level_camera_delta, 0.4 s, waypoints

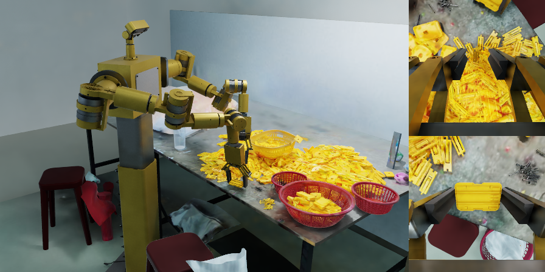R 157 850 1670, 12 97 20, 85 1 -53, 72. L 184 790 1796, -3 96 -28, -100 -1 6, 36. Camera 873, 0 34 94, 100 0 0

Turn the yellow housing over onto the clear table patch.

R500508500501500499493 L502508500500500500499
